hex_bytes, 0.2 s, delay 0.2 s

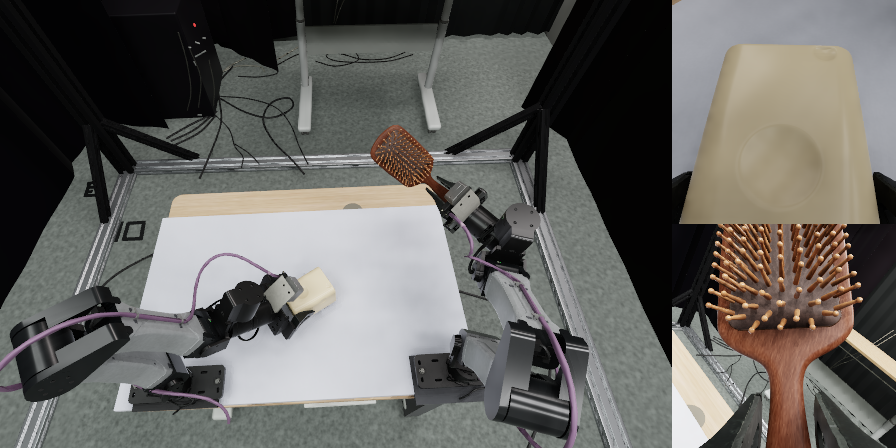R 201 614 471, -65 -5 76, 66 -54 53, 26. L -102 829 308, 69 54 49, 58 0 -81, 88. Camera 887, -1 85 53, 100 1 0

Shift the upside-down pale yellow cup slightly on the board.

79A7BB7BD7E67BE872FFF83D8047DD7FA5737F9000
